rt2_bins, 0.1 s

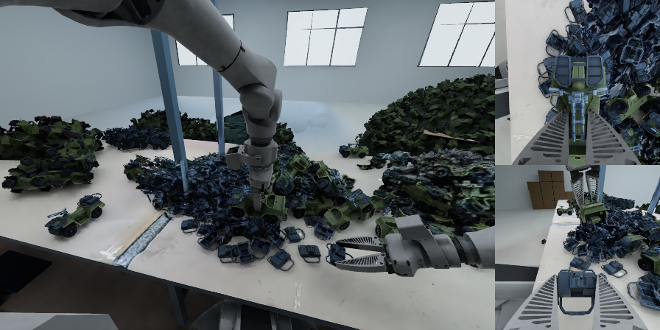R 150 -243 120, 33 82 -46, 93 -37 0, 66. L 287 -13 191, 18 -2 -98, 96 -23 18, 29. Base. Camera -241 26 605, 89 0 -46, 0 -100 0

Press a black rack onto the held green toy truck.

0 135 132 135 130 126 130 202 128 128 128 128 128 128 255 128 128 128
